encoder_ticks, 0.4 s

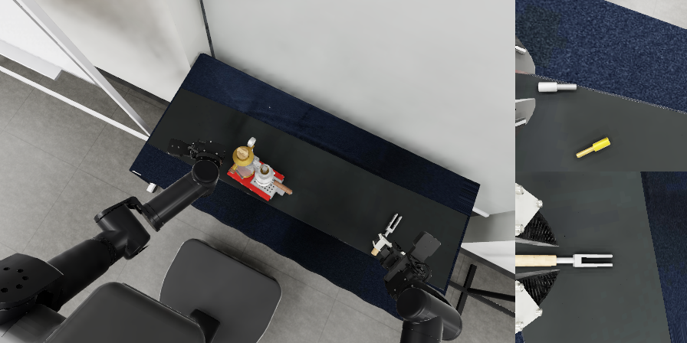R joints -16 -54 22 -80 -78 49 -22, 499 -474 75, 43 -7 -90, -18 -98 -1, 33. L joints -30 4 -29 -52 102 -37 77, 453 232 58, -3 20 -98, 97 26 2, 27. Camera 273 -83 1174, 22 12 -97, 45 -89 -1
1870,1428,2294,1135,1158,2611,1797,33,1712,2089,1716,1457,3210,1628,2923,27

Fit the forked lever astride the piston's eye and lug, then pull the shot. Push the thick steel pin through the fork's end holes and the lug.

1934,1514,2143,1124,1288,2711,1824,33,1712,2089,1716,1457,3210,1628,2923,26
